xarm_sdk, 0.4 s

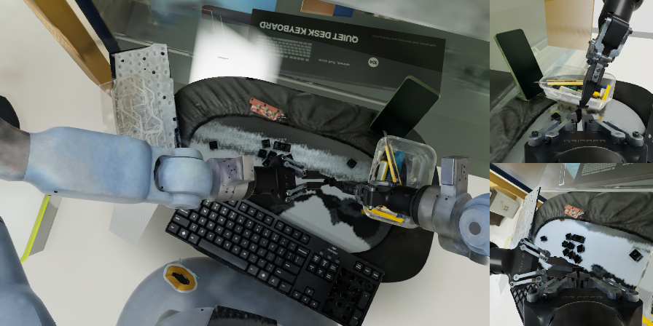R 361 -118 98, 13 72 -68, 37 -68 -64, 4. L 365 -99 78, 27 -84 -48, -95 -31 1, 9. Camera 179 16 1095, 18 4 -98, 24 -97 0
right.set_servo_cartesian([360.7, -118.4, 97.6, -137.0, -20.8, 10.2])
right.set_gripper_position(37)
left.set_servo_cartesian([364.7, -99.2, 77.8, 179.4, -61.6, -71.5])
left.set_gripper_position(75)

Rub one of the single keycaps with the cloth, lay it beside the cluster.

right.set_servo_cartesian([360.7, -117.9, 98.3, -136.9, -20.8, 10.2])
right.set_gripper_position(0)
left.set_servo_cartesian([361.4, -93.9, 88.1, 179.3, -62.0, -71.5])
left.set_gripper_position(0)
